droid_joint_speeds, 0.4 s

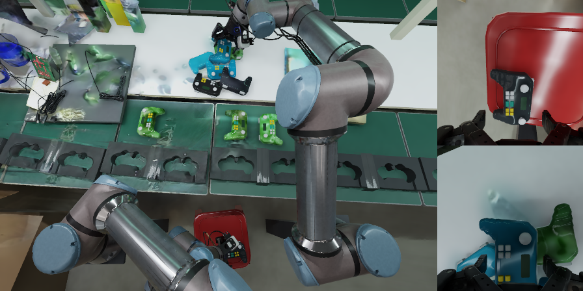R joints 101 -35 51 -114 -71 -161, 798 -26 75, 5 34 -94, -11 -93 -35, 88. L joints -32 -24 136 -223 -84 -40, -92 -50 -230, -10 -36 -93, 98 14 -16, 88. Camera 85 0 757, 33 0 -94, 0 -100 0

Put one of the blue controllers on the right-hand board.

[0.00, 0.01, -0.01, 0.01, 0.00, 0.00, 0.05, 0.00, 0.00, 0.00, 0.00, 0.00, 0.00, 0.00]
